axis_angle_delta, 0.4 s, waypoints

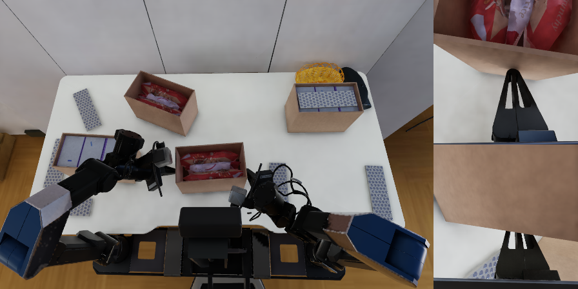R 221 -92 84, 76 42 -49, 60 -18 78, 0. L 216 129 95, 17 -69 -70, -97 -26 2, 0. Camera -12 -16 861, 38 2 -92, 2 -100 -2

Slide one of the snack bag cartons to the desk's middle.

right position: -0.3 -1.3 0.8; rotation: 0.94 0.33 0.09 2.4
left position: 0.3 -1.0 0.2; rotation: -0.28 -0.04 -0.96 2.3
